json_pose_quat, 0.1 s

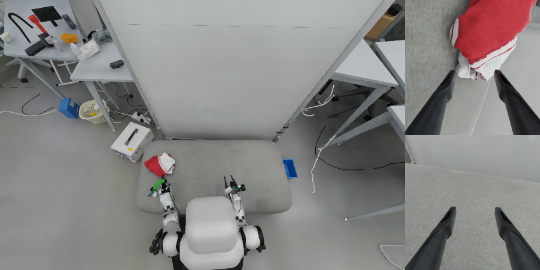R 321 -151 116, 97 16 -21, 17 -98 3, 41. L 357 295 70, 72 25 -65, 61 21 76, 41. Camera 72 14 1241, 46 -1 -89, -6 -100 -2
{"right": {"position": [0.321, -0.151, 0.116], "rotation": [0.042, -0.773, -0.077, -0.629], "gripper": 0.041}, "left": {"position": [0.357, 0.295, 0.070], "rotation": [0.244, 0.528, 0.738, 0.341], "gripper": 0.041}}

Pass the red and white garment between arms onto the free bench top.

{"left": {"position": [0.357, 0.296, 0.070], "rotation": [0.243, 0.529, 0.739, 0.340]}}
